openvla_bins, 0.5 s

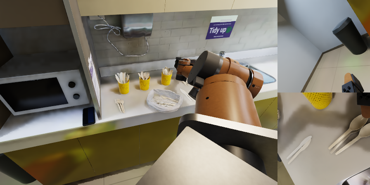R 408 -188 1245, -20 84 51, -89 5 -45, 33, tips -95 -78 145, -92 -110 150, -68 -127 147, -37 -90 44, -19 -109 35. L -726 766 541, -82 9 56, 46 -48 75, 151, tips -95 46 167, -183 208 115, -160 232 110, -37 90 43, -18 109 35. Base. Head -45 38. Camera 687, -1 -79 -61

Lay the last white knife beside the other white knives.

160 134 83 130 114 118 55 128 128 128 128 128 128 128 128 128 128 128 128 128 128 128 128 128 128 128 128 128 255 128 128 128 128 128 128 128 128 128 128 128 128 128 128 128 128 128 128 128 128
